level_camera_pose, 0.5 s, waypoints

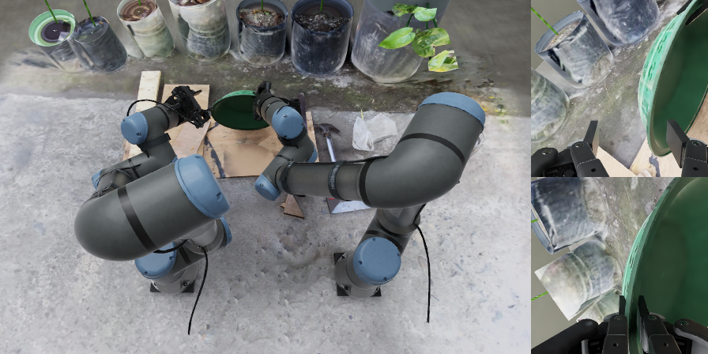R -27 821 739, -30 53 79, -25 76 -60, 9. L -198 818 711, 46 48 74, 57 48 -67, 62. Camera 1071, 1 89 46, 100 -1 0
R493705435470553579475576440009 L450704428546548574557548433062

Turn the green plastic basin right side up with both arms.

R496703437467555577470571436000 L455701430549548573550553432063
